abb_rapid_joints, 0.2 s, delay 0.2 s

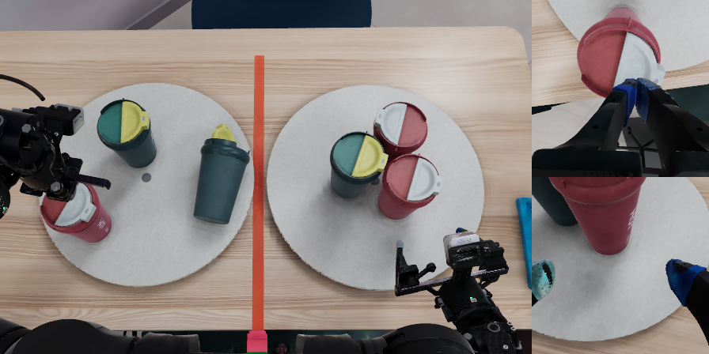R joints -44 41 8 94 33 13 8, 219 -267 116, 84 19 -50, 21 -98 -1, 90. L joints -49 -67 52 94 -75 12 89, 260 277 201, -2 1 -100, -18 -98 -1, 0. Camera 16 -22 964, 34 2 -94, 2 -100 -1
T_ROB_R: MoveAbsJ [-43.9,40.6,8.3,93.9,33.0,12.7,8.4], vmax, fine, tool0;
T_ROB_R: g_MoveTo 89.8;
T_ROB_L: MoveAbsJ [-48.5,-67.5,52.1,93.9,-75.1,11.6,89.1], vmax, fine, tool0;
T_ROB_L: g_MoveTo 0.0;

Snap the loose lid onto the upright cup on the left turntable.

T_ROB_R: g_MoveTo 90.6;
T_ROB_L: MoveAbsJ [-48.7,-69.0,52.7,91.6,-76.6,9.0,89.2], vmax, fine, tool0;
